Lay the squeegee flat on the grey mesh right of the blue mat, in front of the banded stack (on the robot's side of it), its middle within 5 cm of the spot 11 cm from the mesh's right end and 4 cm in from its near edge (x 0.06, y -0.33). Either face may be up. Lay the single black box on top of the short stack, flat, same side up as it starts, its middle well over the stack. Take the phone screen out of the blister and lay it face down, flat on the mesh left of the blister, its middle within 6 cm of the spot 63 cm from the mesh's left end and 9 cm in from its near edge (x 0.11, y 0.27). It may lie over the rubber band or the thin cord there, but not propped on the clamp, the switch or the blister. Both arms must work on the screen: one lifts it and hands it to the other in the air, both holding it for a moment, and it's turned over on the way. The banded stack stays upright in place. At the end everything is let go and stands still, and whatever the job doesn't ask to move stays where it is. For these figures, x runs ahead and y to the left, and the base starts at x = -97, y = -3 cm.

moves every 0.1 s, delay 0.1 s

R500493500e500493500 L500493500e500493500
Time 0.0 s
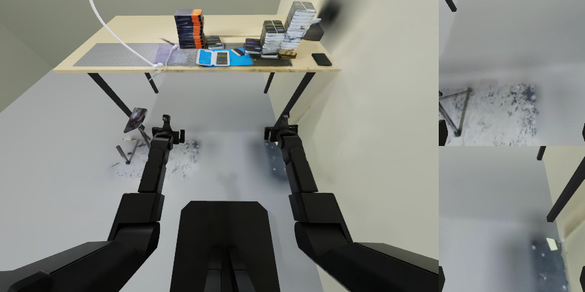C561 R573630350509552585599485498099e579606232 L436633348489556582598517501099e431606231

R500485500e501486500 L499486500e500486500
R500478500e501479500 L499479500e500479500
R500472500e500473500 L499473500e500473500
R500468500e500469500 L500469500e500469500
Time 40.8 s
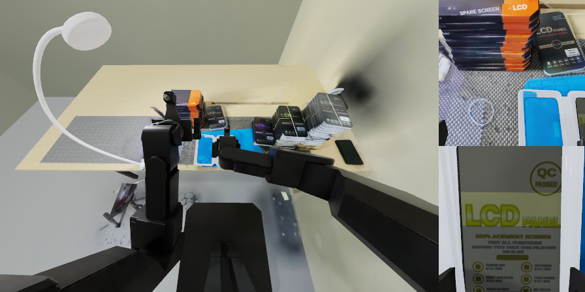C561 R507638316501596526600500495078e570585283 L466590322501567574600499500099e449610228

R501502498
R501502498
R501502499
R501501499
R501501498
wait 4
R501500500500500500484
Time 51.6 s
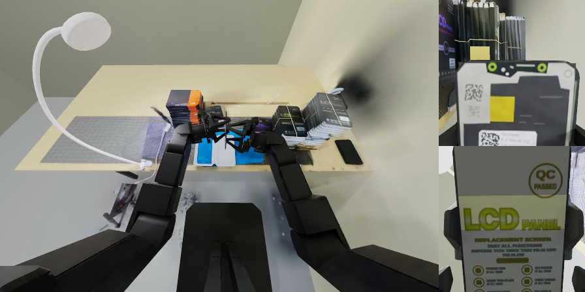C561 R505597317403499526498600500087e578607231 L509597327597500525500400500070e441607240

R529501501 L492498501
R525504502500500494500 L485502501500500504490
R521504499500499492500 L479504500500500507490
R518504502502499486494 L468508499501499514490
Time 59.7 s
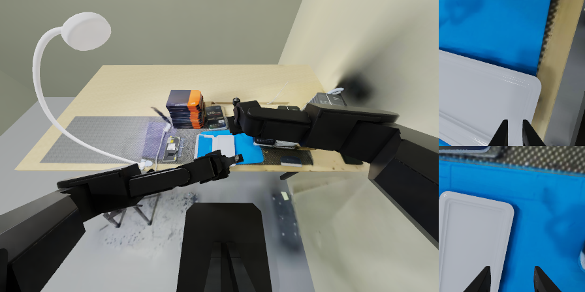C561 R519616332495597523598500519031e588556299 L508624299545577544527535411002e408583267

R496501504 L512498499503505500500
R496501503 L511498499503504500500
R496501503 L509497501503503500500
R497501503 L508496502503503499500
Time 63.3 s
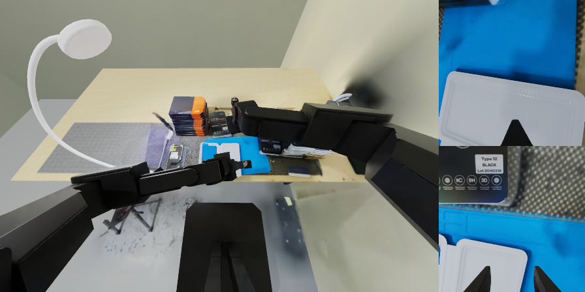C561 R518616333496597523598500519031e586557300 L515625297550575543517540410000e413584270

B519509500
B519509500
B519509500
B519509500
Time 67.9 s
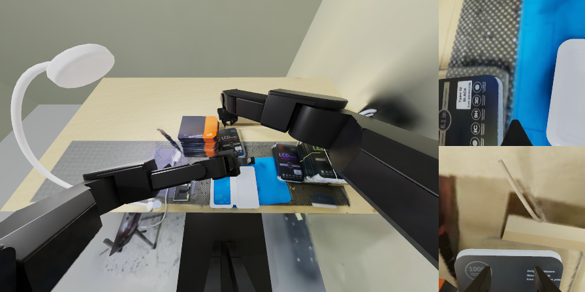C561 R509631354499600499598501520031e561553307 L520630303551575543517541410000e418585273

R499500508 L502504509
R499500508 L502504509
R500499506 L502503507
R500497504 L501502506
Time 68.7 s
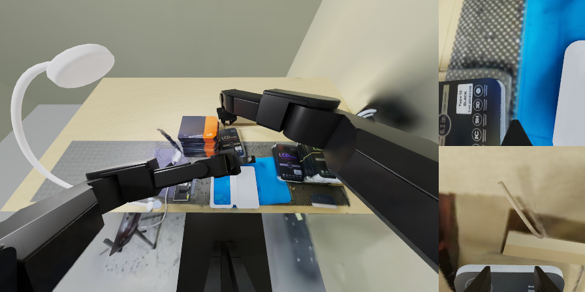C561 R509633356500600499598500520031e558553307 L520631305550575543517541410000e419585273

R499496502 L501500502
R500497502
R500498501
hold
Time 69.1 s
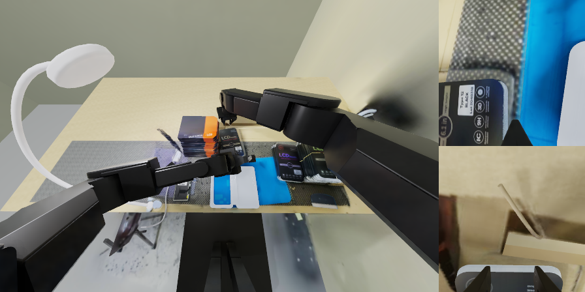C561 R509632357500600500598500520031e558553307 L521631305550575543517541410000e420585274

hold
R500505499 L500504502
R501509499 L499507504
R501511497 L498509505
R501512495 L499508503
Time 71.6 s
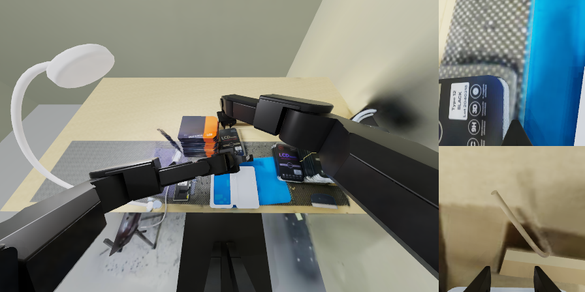C561 R509639356500600500598500520031e556556306 L520637308550575544517541410000e421586274

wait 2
R501499499 L500499503
R501500498 L499499506
R500500497 L498499509
R500500496 L497498512
R501499498 L498497511
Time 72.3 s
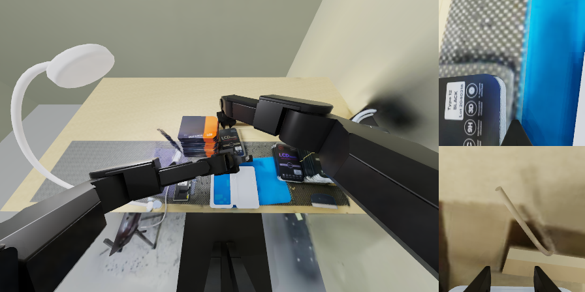C561 R508639355499600500598501520031e556556306 L520638308550575543516540410000e421586274

R503500498 L498496514
R504500498 L497495516
R504500498 L497495516
R503500499 L497495515
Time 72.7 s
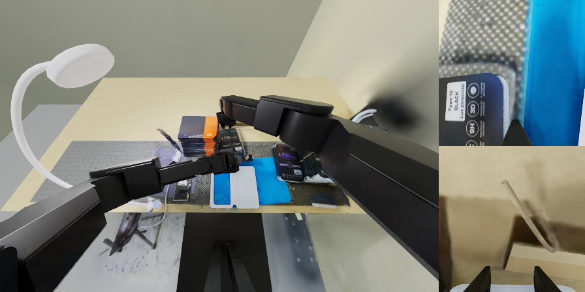C561 R508639355499600500598501520031e557556306 L520638309551575542516540410000e421586274

R503500499 L497495513
R503500499 L497495513
R503500499 L497495513
R503500499 L497495513
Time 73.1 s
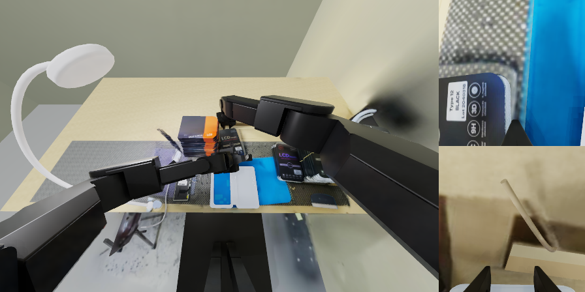C561 R509639355499600501598501520031e557556306 L520638309551575541516539409000e421585275

R502500499 L497496512
L496496511
L496496510501497500500
L496496510502497500500
L496496510
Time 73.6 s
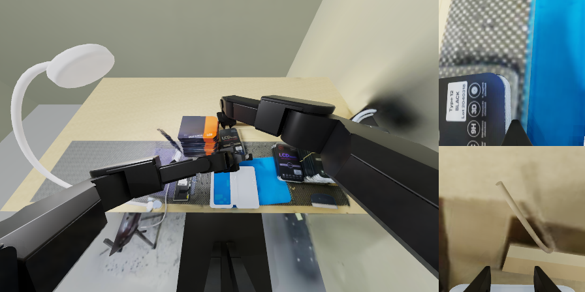C561 R509639355499600501598501520031e557556306 L521638309551575541516539409000e421585275

L496496509
L495496509
L495496509
L496496509
L496496509
L496496509
L496496509
L496496509
L496496509
L496496509
L496496509
L495496509
R500496499 L496493509
R500491499 L497489509
R501485499 L499482509
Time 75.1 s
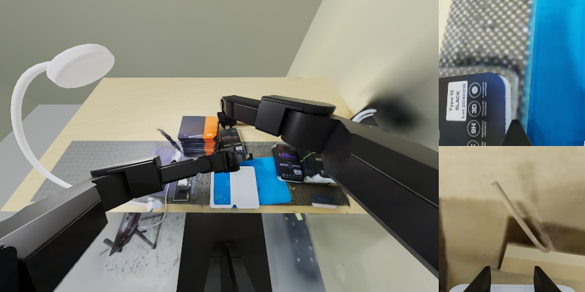C561 R510638355500600501598500519031e558556306 L521638309551576541516538409000e422585275

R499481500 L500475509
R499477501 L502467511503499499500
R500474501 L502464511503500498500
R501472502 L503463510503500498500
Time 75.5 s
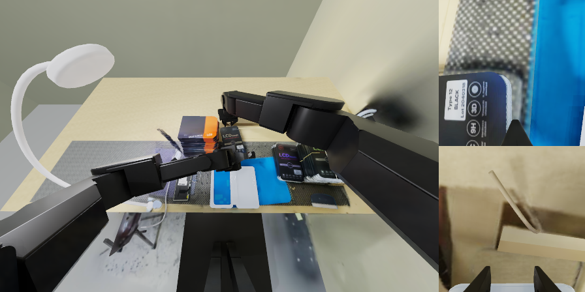C561 R511631355500600500598500519031e562553307 L522632309550577540516538409000e422584277

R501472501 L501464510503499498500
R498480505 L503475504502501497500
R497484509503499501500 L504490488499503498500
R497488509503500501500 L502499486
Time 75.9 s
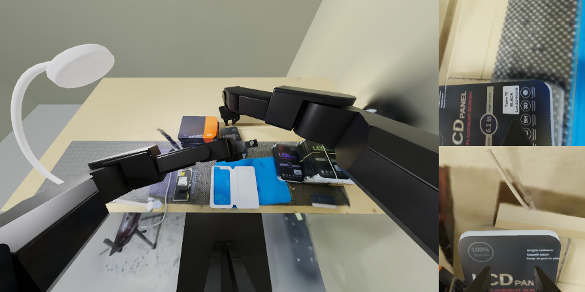C561 R512627353500600498598500520031e565551307 L522624316548575545519541411000e421581280

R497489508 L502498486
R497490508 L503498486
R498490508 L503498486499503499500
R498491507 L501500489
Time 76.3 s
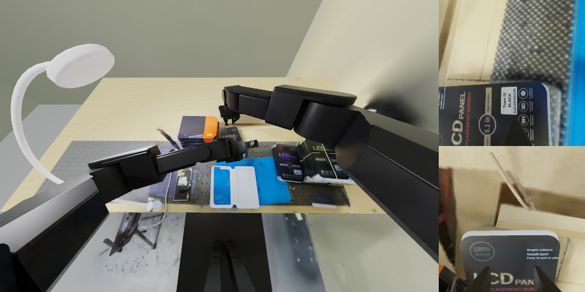C561 R512626354500600498598500520031e565551308 L522623315550574545518541411000e421581280

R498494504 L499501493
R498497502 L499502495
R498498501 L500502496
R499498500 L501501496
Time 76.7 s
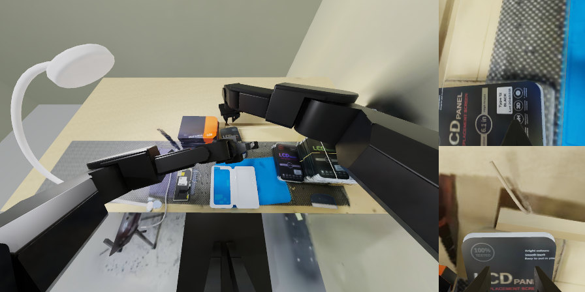C561 R512625355500600499598500520031e565550308 L522623314550575544518541411000e421581279

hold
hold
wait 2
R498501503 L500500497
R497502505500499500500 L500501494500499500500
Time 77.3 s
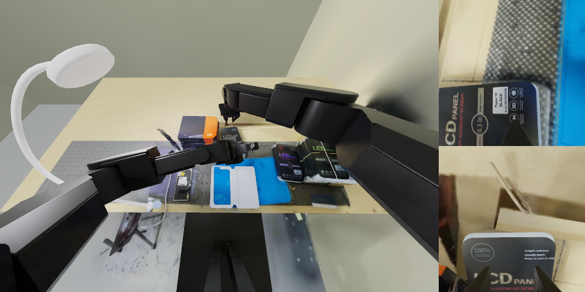C561 R512625355500600500598500520031e564550308 L522623313550575544517541410000e421582279

R498503507 L501502492
R499503509 L501501492500499500500
R500503509500500499500 L501500494
R500503508 L502499494501499500500
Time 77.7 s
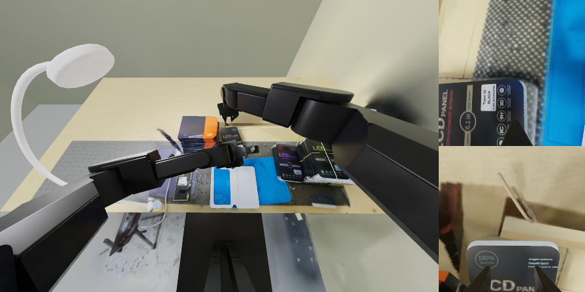C561 R510626357500600500597500523031e562550308 L522624309550575543519539410000e421583277

R501502505 L501499497
R502501503 L502498499
R502500501e498495502 L502497501
R502500501 L502497501
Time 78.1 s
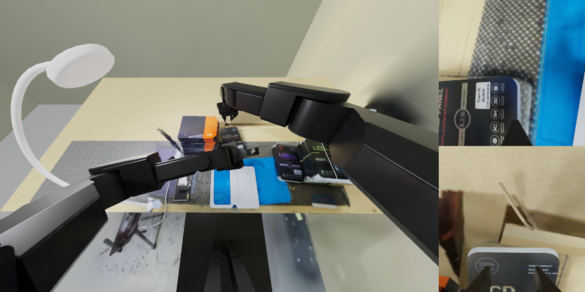C561 R509626358499600499598502522031e561549308 L522625308549576544520539410000e421584276

R503500503 L502497501
R502501502 L502497501
R502501501 L501498501
L501498501
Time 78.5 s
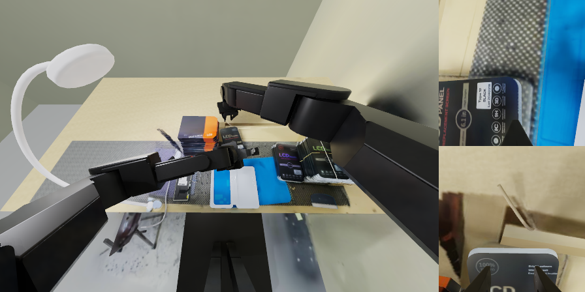C561 R510626359499600500598501522031e560548309 L522625308549575544520540410000e421584276

L501498501
R500508499e500506500 L500506501e500506500
R500514499e500513500 L499513501e499513500
R500520497e501519500 L498521500e499520500
R500526497e502526500 L499526501e500526501
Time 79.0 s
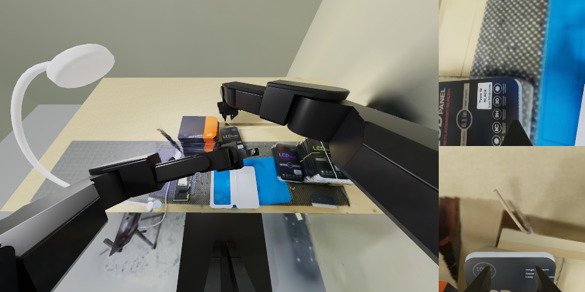C561 R510626359500600500598500521031e560549309 L522625308548575545519541411000e421585276

R499532498e502533500 L501532501e500532501
R499531498e502532500 L500531501e500531501
R500529497e502529500 L498530501e499529501
R500528496e502526500 L499527501e499526501
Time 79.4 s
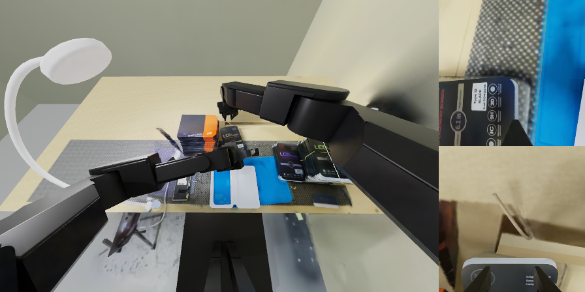C561 R510626360501600501598499522031e560548309 L522625308549575545519541411000e421584276

R499525497e502524500 L499525502e499524501
R500524497e502523500 L499523502e499522501
R500521498e502521500 L499521502e499520501
R500519498e502519500 L500518502e500519501
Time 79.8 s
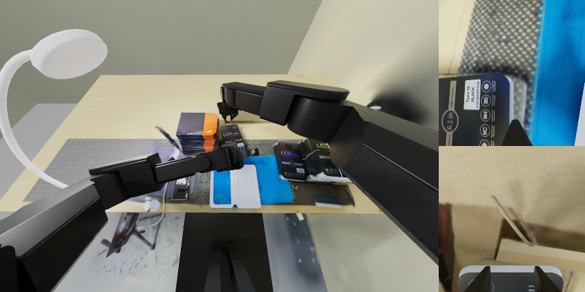C561 R510626359501600500598499522031e560548309 L522625308549575545519541411000e421584276

R500517498e502517500 L500516502e500517501
R500515498e502515500 L500514502e500514501
R499513498e502513500 L500512502e500513501
R500510497e502510501 L498511501e499511502
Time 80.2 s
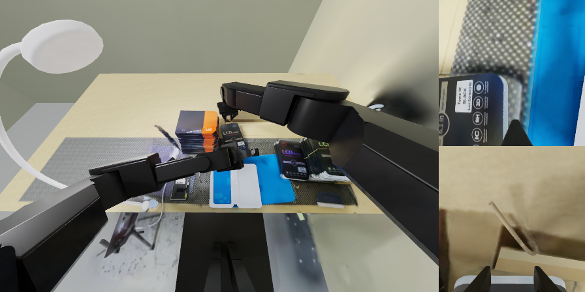C561 R510627359501600501598499522031e560549309 L522625308549575544519541411000e421584276

R499510497e502510501 L499510503e499510502
R498508499e502510500 L501509502e500509502
R500507499e503508501 L499508503e500508502
R500507497e502506501 L498507502e499506502
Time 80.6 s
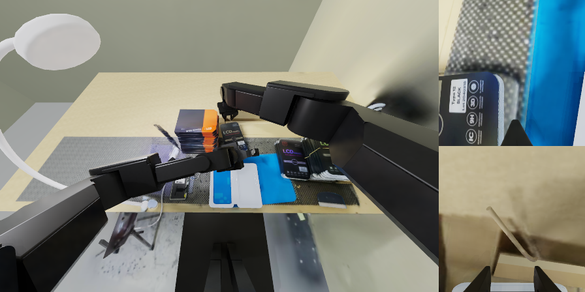C561 R510626359500600501598499522031e560549309 L522625308549575545519541411000e421584276

R500507497e502506500 L499506503e500506502
R500505498e503505500 L499505503e500505502
R501503498e503503501 L499504502e499504502
R500503498e502503501 L499504502e499503502
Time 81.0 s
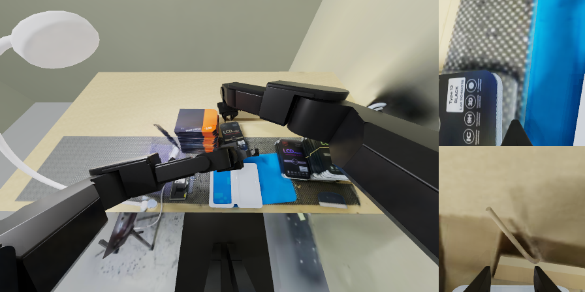C561 R510627359500600500598500522031e560549309 L522625308549575545519541411000e421584276

R500503498 L499504502
R500503498 L499504502
R500503498 L499503502
R500503498 L498504502
R500503498 L499503502
R500503498 L499503502
R499502499 L500502501
R499502499
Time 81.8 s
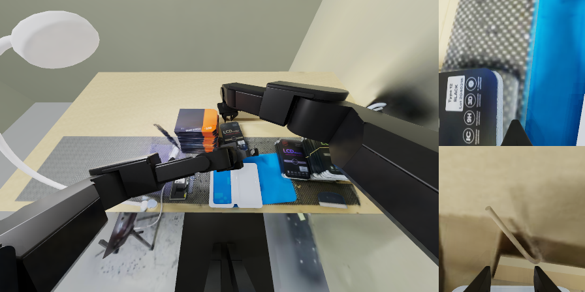C561 R510627359500600500598500522031e560549309 L522626308548575545519540411000e421584276

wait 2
R500502499500500500506 L502501504
R500503497500500500506 L504501508
R500503496500500500510 L506501510
R501504496500500500507 L507498512
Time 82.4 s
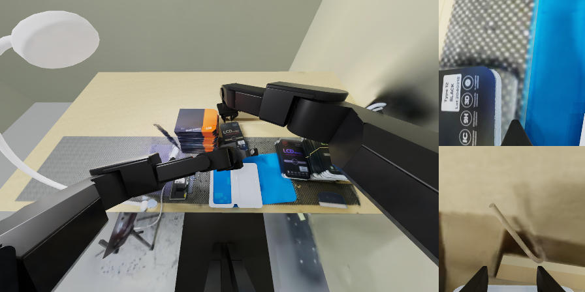C561 R509627358500600500598500522037e560549308 L522627309548576544519539410000e422584276

R503503499500500500505 L505496510
R504502499 L502497509
R504502499 L500497509
R504502498 L499496512
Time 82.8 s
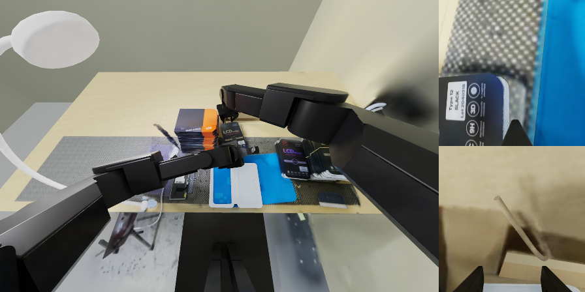C561 R509628357500600500597500522041e560550308 L523627311548576544519539410000e423584277

R504503497 L498496512
R503503498 L498496511
R503504498e501498501 L497496511
R503504498 L498496511
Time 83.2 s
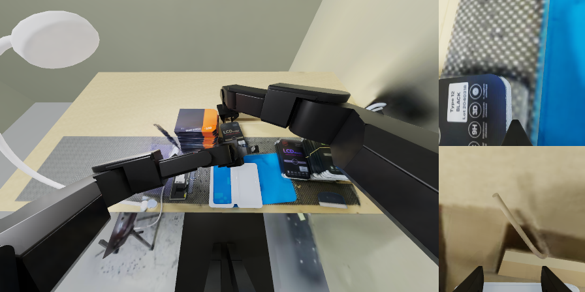C561 R509628357498600501598501522041e561550308 L523627312549576543518539410000e423584278

R504502499 L497497510
R504501499 L497497510
R504501499 L497497510
R503501499 L497497510
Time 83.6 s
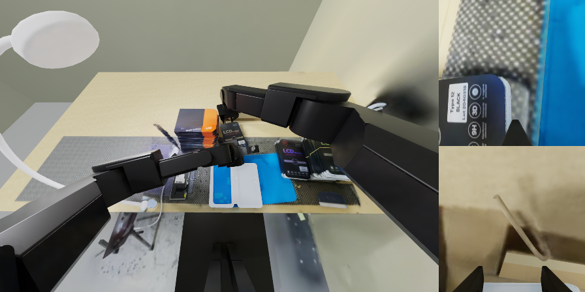C561 R510628357499600501598501522041e561549308 L523627312550576542518539410000e423584278

R501502499 L497497509
R500502498 L497498508
R500502498 L498498507
R500502498 L498499507
R500502498 L498499507
R500502498 L498499507
R499502498 L498499507
R499502498 L497499507
R499502498 L498499507
R499502498 L498499507
R499502498 L498499507
R499502498 L497499507
R499502498 L497499507
R499502498 L496498508
R499500498 L496496509
R499498498 L496495509
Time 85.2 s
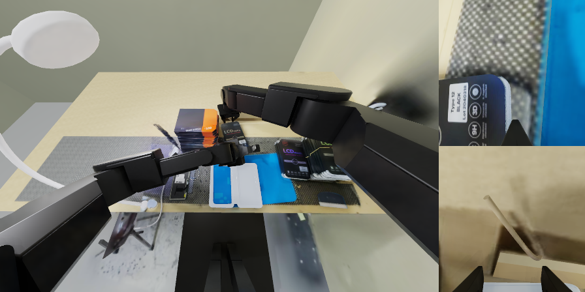C561 R510628357500600501598500522041e561549309 L524626312550576542518538409000e423583279

R498496497 L496493509
R498495497 L496492508
R499495497 L497489508
R500496497 L497487507
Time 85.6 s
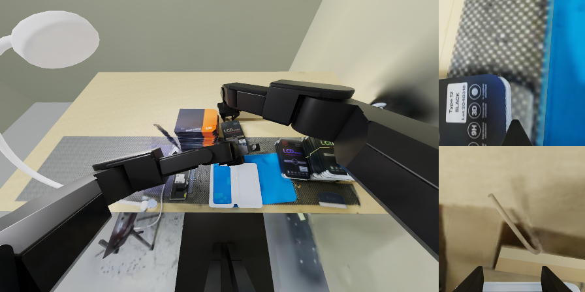C561 R510625358500600502598500522041e562548309 L524626312549577542518538409000e423583279

R501499497 L498489507503499499500
R500502496 L497492507
R500503496 L497493507
R500503496 L497493507
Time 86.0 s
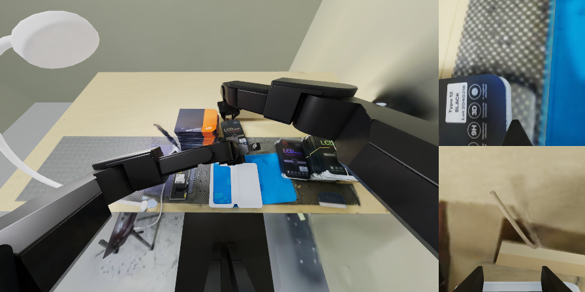C561 R510624358500600502598500522041e563546309 L524625312549576542518538409000e423582279

R499503496 L497493507
R499503496 L497493507
R499503497 L497493507
R499503496 L497493507
R499503496 L497493507
R499503497 L497493507
R499503497 L497493507
R500503497 L497493507
R500503497 L497493507
R499497496e500496500 L497486507e497492501
R500489496e500489500 L497479507e497485501
R499484497e500484499 L497474508503499498500e497478500
R498481495e498480498 L496471506e497473499
R498475495e498472498 L494466505e497466499
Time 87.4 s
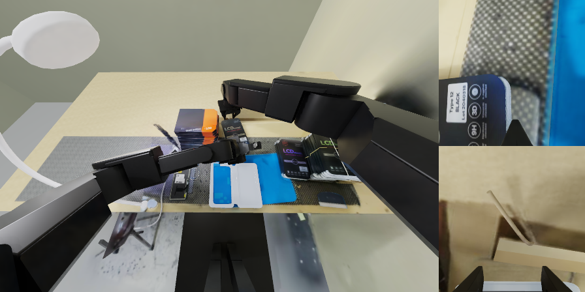C561 R511622358500600502598500522041e563545309 L525623313550575543518539410000e423582280

R498470495e498467498 L494461505e497461499
R498465495e498464498 L495457505e497457499
R498468496e498468498 L495460507e497460498
R497476495e497475496 L494468506e497465495
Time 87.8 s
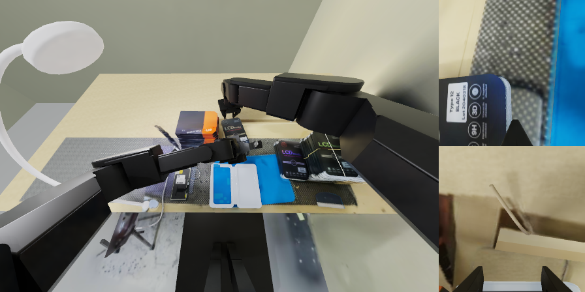C561 R511620358500600502598500521041e563544310 L525621313550575543518539410000e423581281

R497483494e496481496 L493475505e497470494
R497485494e496484496 L493478505e496473494
R498488494e497486496 L491482505e496476494
R498488494e497485497 L491485504500497502500e496479494
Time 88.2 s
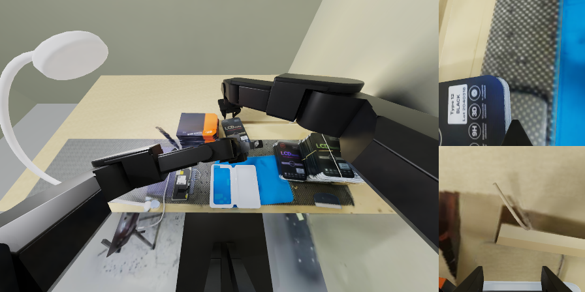C561 R511622358500600503598500522041e564545310 L526621313552574543517540410000e423581281

R497489493e496486498 L491486504500497502500e497481495
R496489494e496487498 L492486505e497483496
R495491494e496490498 L493488505e497485497
R495495493e496493498 L493492505e497488497
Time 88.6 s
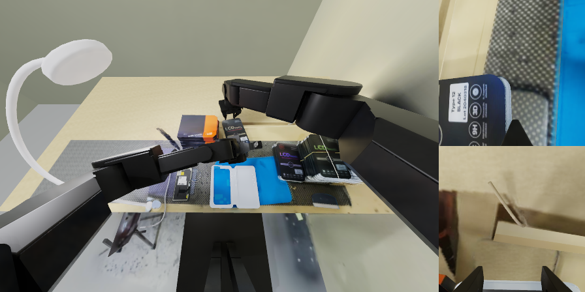C561 R512622359500600502598500521041e564546309 L525621313551575543517540410000e423582280

R495498493e496495499 L493495504e497491497
R495500494 L493497504
R495501494 L494497505
R495502494 L494497505
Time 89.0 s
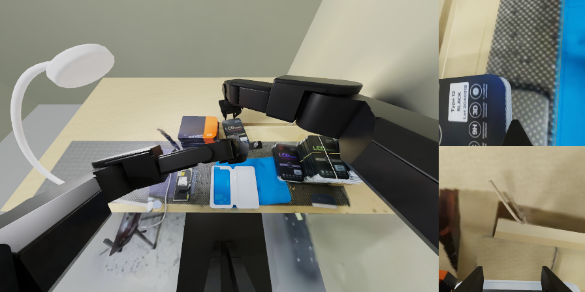C561 R512622358500600502598500521041e565545309 L525622313550575543518539410000e424582281

R495502494 L494497505
R495501494 L494497505
R495502494 L494497505
R495502494 L494497505
R495502494 L494497505
R495501494 L494497505
R495502494 L494497505
R495501494 L494497505 B498498494
R495502494 L494497505 B495496489
R495501494 L494497505 B493494484
R495502494 L494497505 B490492482
R495501494 L494497505 B489491479
R495501494 L494497505 B489491479
R495502494 L494497505 B489491480
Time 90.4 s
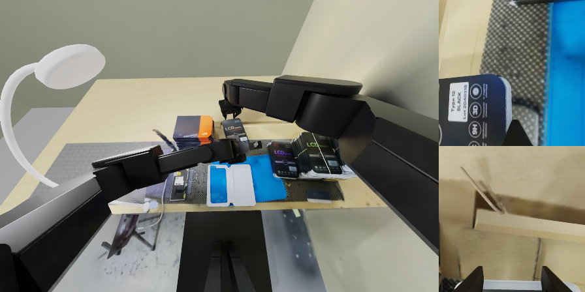C561 R512622358500600502598500521042e564545309 L525622313550575543518539410000e423582280

R495501494 L494497505 B489491480
R495502494 L494497505 B488491480
R495501494 L494497505 B488491480
R495501494 L494497505 B488490480
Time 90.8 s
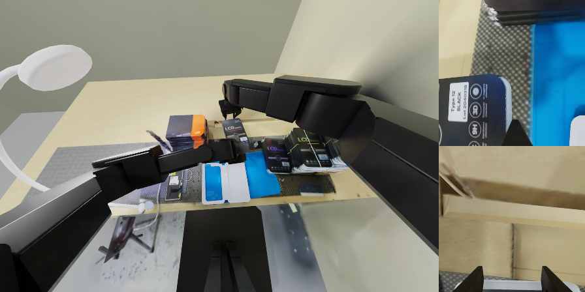C561 R512622358500600502598500521042e564545309 L525622313550575543518539410000e423582280

R495501494 L494497505 B488490480
R495502494 L494497505 B489490480
R495501494 L494497505 B489491480
R495501494 L494497505 B489491480
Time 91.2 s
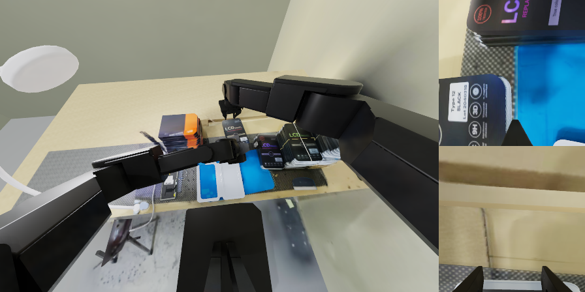C561 R512622358500600502598500521042e564545309 L525622313550575543518539410000e423582280

R495502494 L494497505 B488491480
R495502494 L494497505 B488491480
R495501494 L494497505 B488490480
R495501494 L494497505 B489490480
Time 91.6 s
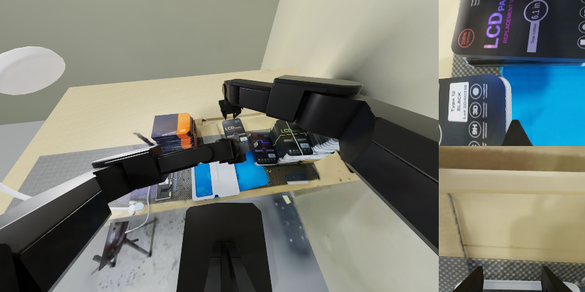C561 R512622358500600502598500521042e564545309 L525622313550575543518539410000e423582280

R495501494 L494497505 B489490480
R495501494 L494497505 B489491480
R495501494 L494497505 B488491480
R495501494 L494497505 B488491480
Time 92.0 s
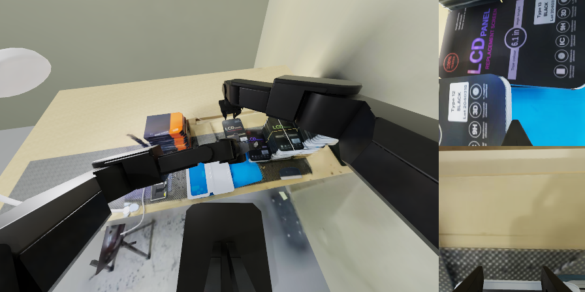C561 R512622358500600502598500521042e564545309 L525622313550575543518539410000e423582280

R495502494 L494497505 B488491480
R495502494 L494497505 B489490480
R495501494 L494497505 B489490480
R495501494 L494497505 B489490480
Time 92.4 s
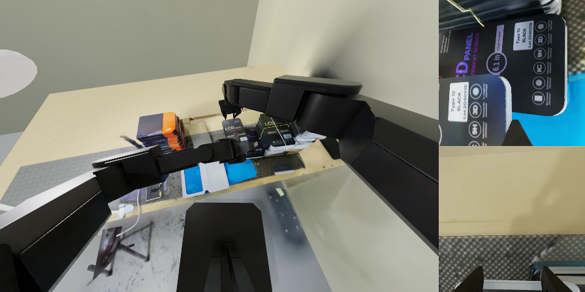C561 R512622358500600502598500521042e564545309 L525622313550575543518539410000e423582280

R495501494 L494497505 B489491480
R495501494 L494497505 B489491481
R495502494 L494497505 B489491480
R495502494 L494497505 B489490480
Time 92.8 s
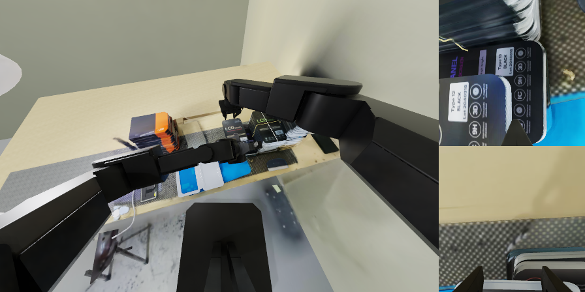C561 R512622358500600502598500521042e564545309 L525622313550575543518539410000e423582280

R495501494 L494497505 B491493486
R495501494 L494497505 B494495492
R495502494 L494497505
R495501494 L494497505
